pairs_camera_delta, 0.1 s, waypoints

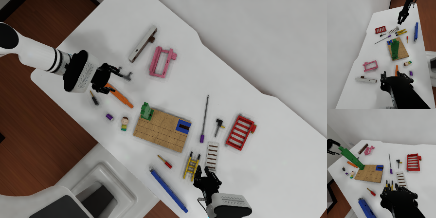R 134 207 732, -11 -53 84, 96 16 22, 23. L -157 -87 696, 49 12 86, -48 86 15, 49. Camera 843, 0 -13 -99

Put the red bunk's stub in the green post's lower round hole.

R: position x=+13 y=-14 z=+6 rotation rx=-1.4 ry=+4.8 rz=+1.9 grip=+1 | L: position x=+1 y=+0 z=+0 rotation rx=+0.5 ry=+0.2 rz=+0.4 grip=+1
